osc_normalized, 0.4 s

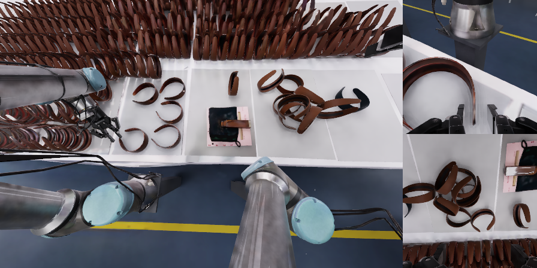R 374 -368 431, 48 -1 -88, 1 100 0, 87. L 248 476 43, -59 -41 -70, -58 81 1, 34. Camera 107 6 644, 29 5 -95, 7 -100 -3

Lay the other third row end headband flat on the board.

[0.000, 0.000, 0.000, 0.000, 0.000, 0.000, -0.99, 0.237, 0.088, 0.143, 0.415, -0.054, 0.070, 0.04]
